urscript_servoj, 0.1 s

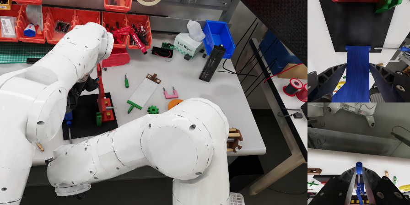R joints 52 -102 -39 -117 14 13 35, 359 110 29, 48 13 -86, -27 96 0, 14. L joints 146 101 -98 -52 -78 35 -79, 509 169 90, -11 33 -94, -95 -30 1, 52. Camera -15 -8 858, 60 -15 -79, 0 -98 18
servoj([0.9102, -1.7849, -0.6783, -2.0480, 0.2395, 0.2270, 0.6051]) # right
rq_move(213) # right
servoj([2.5478, 1.7575, -1.7120, -0.9070, -1.3623, 0.6061, -1.3838]) # left
rq_move(95) # left

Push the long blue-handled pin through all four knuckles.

rq_move(255) # right
servoj([2.5427, 1.7548, -1.7179, -0.9251, -1.3699, 0.6128, -1.3607]) # left
rq_move(221) # left
